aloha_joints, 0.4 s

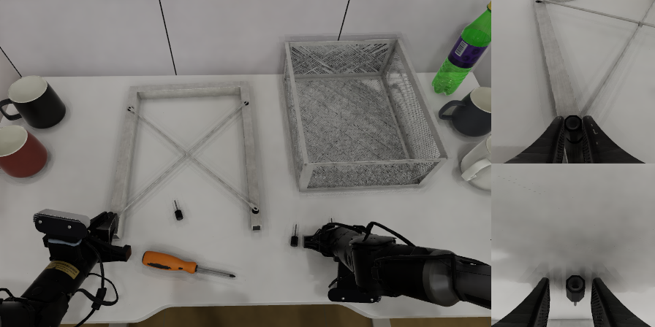R joints 44 87 -30 -59 28 -81, 250 -174 17, 50 -4 -87, 6 100 -1, 28. L joints -14 83 -3 -1 -49 2, 281 252 49, 86 -17 -48, -20 -98 -2, 13. Camera 20 4 643, 54 -1 -84, -3 -100 0
[-0.246, 1.452, -0.056, -0.015, -0.864, 0.034, 0.13, 0.773, 1.522, -0.532, -1.021, 0.496, -1.415, 0.28]

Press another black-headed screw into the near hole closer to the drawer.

[-0.240, 1.467, -0.056, -0.016, -0.851, 0.027, 0.00, 0.775, 1.524, -0.533, -1.024, 0.489, -1.407, 0.22]
